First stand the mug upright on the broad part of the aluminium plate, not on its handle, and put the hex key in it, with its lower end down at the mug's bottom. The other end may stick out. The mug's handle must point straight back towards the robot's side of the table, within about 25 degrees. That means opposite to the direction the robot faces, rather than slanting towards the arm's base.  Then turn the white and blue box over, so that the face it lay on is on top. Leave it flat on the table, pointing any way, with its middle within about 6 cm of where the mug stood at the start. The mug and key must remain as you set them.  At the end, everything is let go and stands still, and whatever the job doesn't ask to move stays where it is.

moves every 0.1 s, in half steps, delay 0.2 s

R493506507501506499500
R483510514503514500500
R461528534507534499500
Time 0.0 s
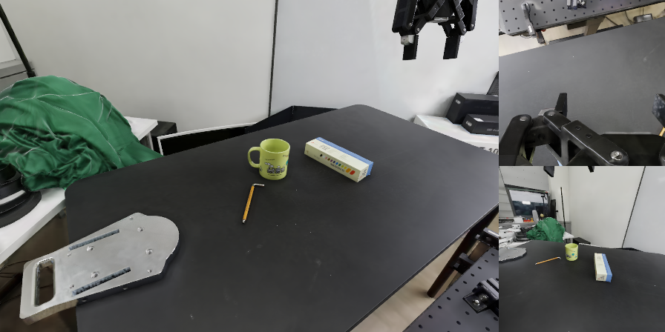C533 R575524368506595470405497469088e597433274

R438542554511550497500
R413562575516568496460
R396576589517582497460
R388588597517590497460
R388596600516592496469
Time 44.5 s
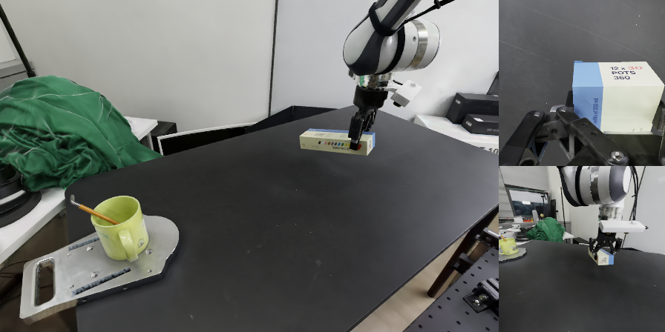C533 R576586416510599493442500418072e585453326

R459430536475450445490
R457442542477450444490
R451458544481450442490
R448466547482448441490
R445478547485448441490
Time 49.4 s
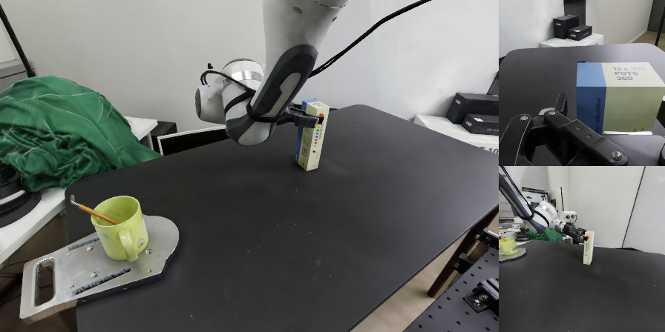C533 R547572431589523540541500409088e542481327

R506492494472500563500
R506490491470500565500
R507490487468498567500
R505494486468498567500
R504500484468498567500
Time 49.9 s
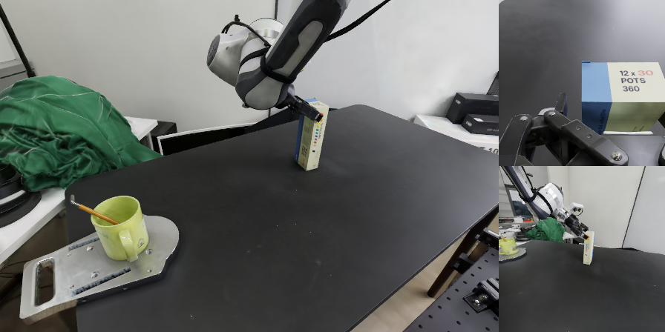C533 R546572432575557533540500408088e553469328

R504504484468498567500
R501508484468498567500
R501510487471498567500
R500510489471498567500
R500512489470498565500
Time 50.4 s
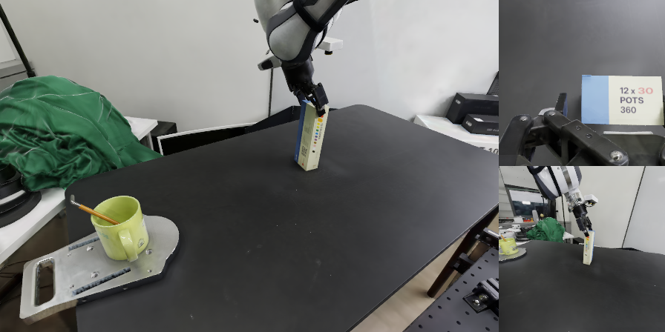C533 R545571431542589518540499408088e570458327

R498514490470498565500
R496514493470498565500
R494516494471498567500
R491518497470498568500
R491524497467498568500
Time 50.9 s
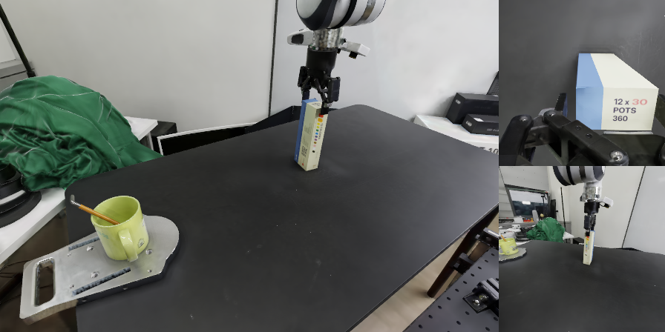C533 R545571430499600499540499408088e584455329

R489526503465498570500
R486526511467498571500
R485526516468498567500
R486524517471498564500
R486522517477498550500
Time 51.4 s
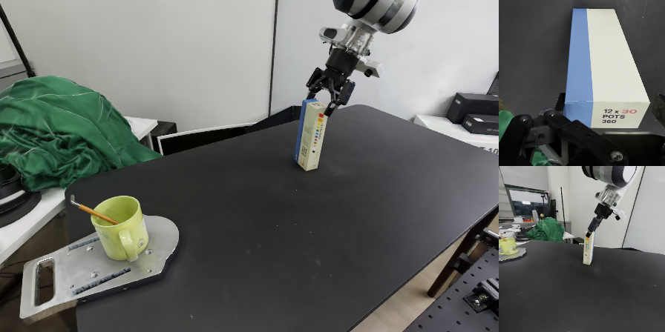C533 R544571427459589481540499408088e597460334

R487520519482498538500
R489518517489498526500
R489514514493496516500
R490512510496496510500
R493510507496498507500
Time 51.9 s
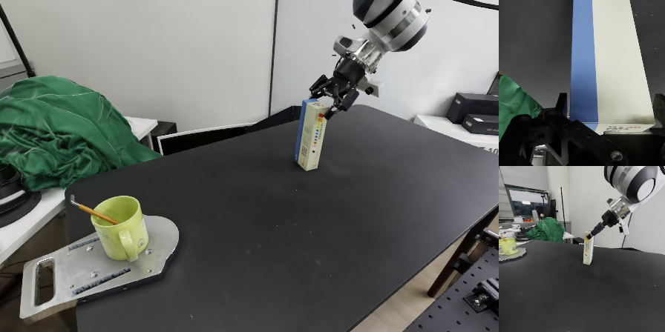C533 R543573428439574473540499408088e605470340

R497512506496498504500
R501514504496498504500
R503516506
R503514506
R503510506
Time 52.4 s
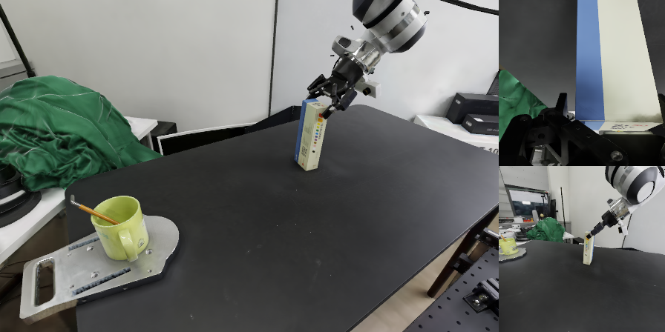C533 R542573429437572471541500409088e605472342

R503504503
hold
R503496497
R503498497
R501498496
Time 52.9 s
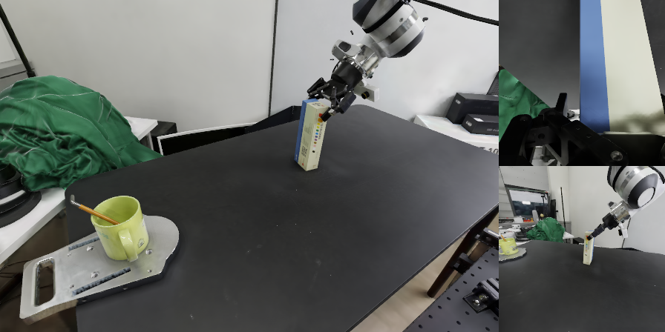C533 R542574430436570470541499409088e606475343

R501500496
R501498496
R503498497
R503498497
R503496497
R503498497
R501500496
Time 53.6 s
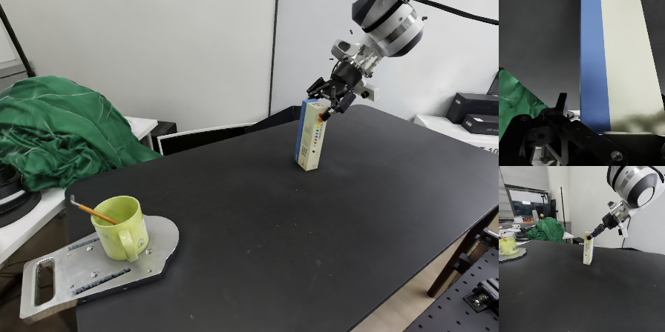C533 R542574430436571470542499409088e605474343

R503502494
R501502493
R500502494
R500502494
hold
hold
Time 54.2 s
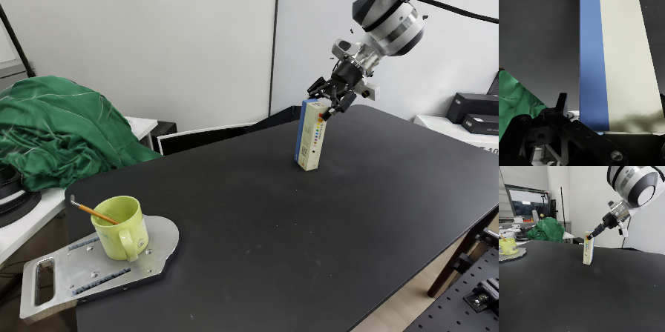C533 R542574429436571470542499409088e605474343

hold
hold
hold
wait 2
R500500503500502500460
R500502503500502500460
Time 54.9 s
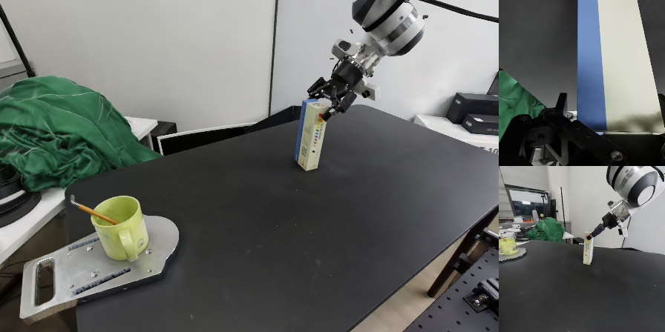C533 R542574429437571470542499409088e605473343

R500502503500502500460
R500502503500502500460
R500496503500500500460
R500492503500500500460
R494482500503502497460
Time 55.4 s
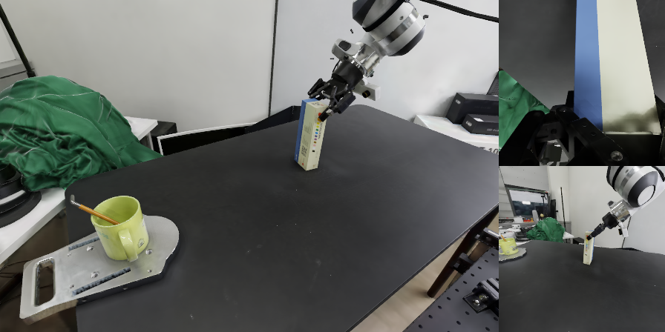C533 R543574429437571470542499409072e605473343

R489470497504502493490
R469464486510500479490
R449462478514500466490
R425476463521500447490
R410488452526500436490
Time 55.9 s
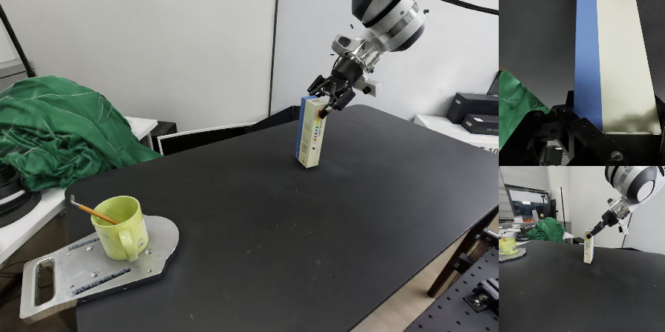C533 R541572429439574472541500409072e603470341

R406506445530500426490
R410516443533500423490
R420532450534502425490
R426542456536502426490
R435558464536504429490
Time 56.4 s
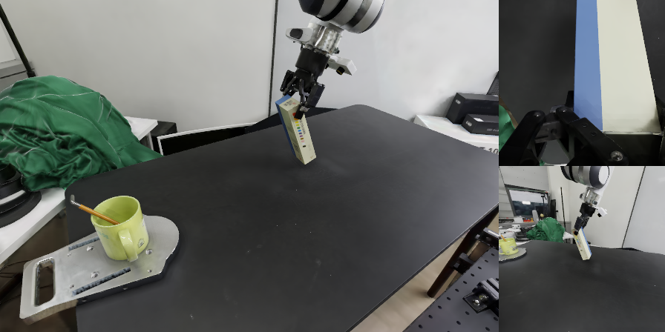C533 R524571421474595486542498409072e586458332

R437570472536504429490
R440582481537504430490
R439596488536502429490
R445610499536502429490
R445618511537504427490
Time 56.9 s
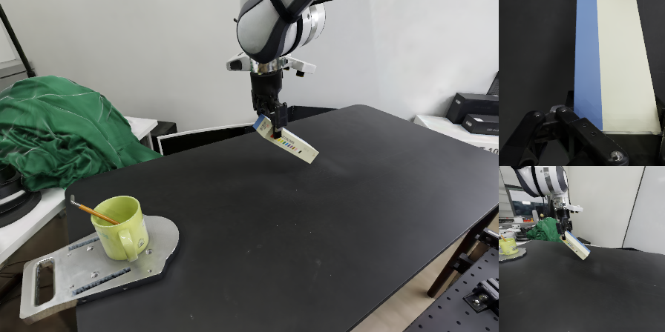C533 R512581411519598507542498409072e565459325

R454618522535504433490
R456616527535502439490
R465598533528502454490
R471582536524502467490
R478560534517502480490
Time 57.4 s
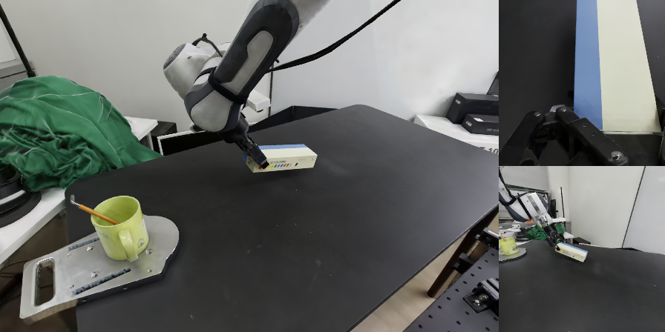C533 R507600406556579523542497409072e543476325

R482540533513502487490
R485526527510502493490
R485518521508502494490
R485512516508502494490
R485512510507502496490
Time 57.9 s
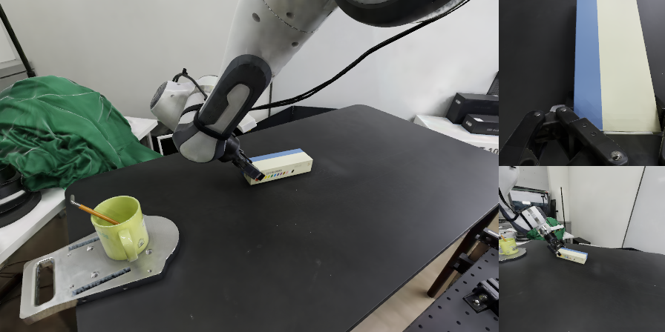C533 R505609409564572527541497409072e535490326

R486512509507500496490
R486512509507500496490
R487512507507500496490
R486512506507500496490
R486508506
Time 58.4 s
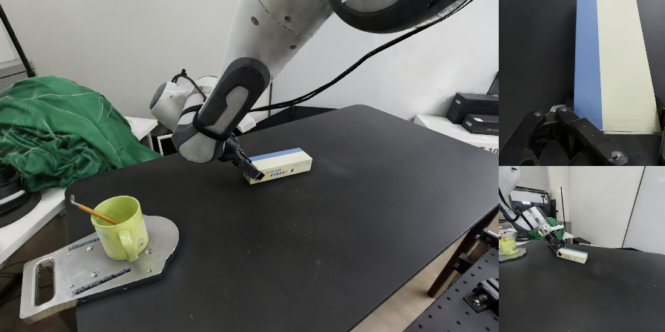C533 R505609410564572527541498409072e535491326

R486502506
R492496506
R496496504
hold
R504498499
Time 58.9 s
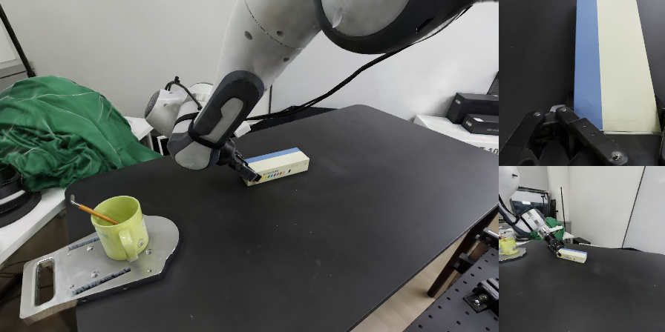C533 R503611410566569530541500409072e533495326

R504500499
R504500499
R503500497
R501500496
R501500496
R500500494
